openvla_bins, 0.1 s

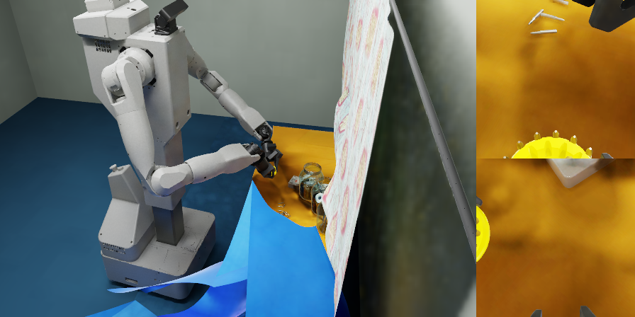R 156 81 1996, 45 52 72, 47 55 -69, 18. L 168 60 2086, 14 90 -42, -99 9 -13, 45. Base. Camera 1303, 0 -83 -56

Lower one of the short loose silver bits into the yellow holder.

132 134 120 123 133 140 51 128 128 128 128 128 128 100 128 128 128
